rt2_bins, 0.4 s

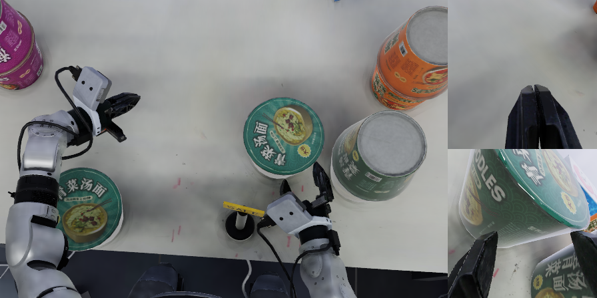R 286 -134 78, 93 19 -33, 37 -66 65, 62. L 401 167 84, 61 -64 -47, -59 -76 27, 0. Camera 73 -21 993, 26 2 -96, 9 -100 0

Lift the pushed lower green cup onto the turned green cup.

0 169 154 128 114 149 156 60 134 119 125 129 128 130 255
